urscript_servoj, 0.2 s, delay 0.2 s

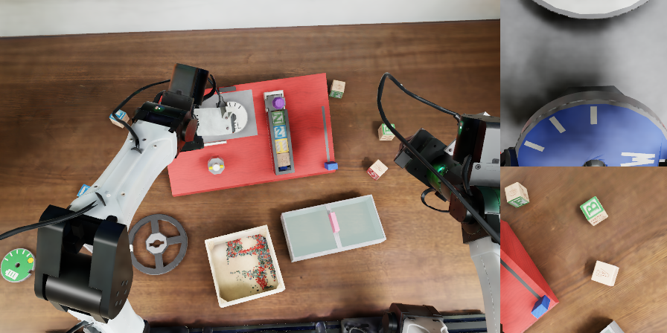R joints -7 62 62 -54 0 33, 289 -286 230, 60 -7 -80, -50 -82 -30, 87. L joints -18 105 79 -37 -13 70, 432 148 116, 48 8 -87, -86 -11 -49, 68. Camera 34 36 895, 36 -2 -93, -4 -100 1
servoj([-0.1183, 1.0887, 1.0878, -0.9348, 0.0032, 0.5695]) # right
rq_move(30) # right
servoj([-0.3224, 1.8269, 1.3793, -0.6422, -0.2325, 1.2232]) # left
rq_move(80) # left

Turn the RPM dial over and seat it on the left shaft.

rq_move(28) # right
servoj([-0.3172, 1.8469, 1.3761, -0.6168, -0.2276, 1.2330]) # left
rq_move(184) # left
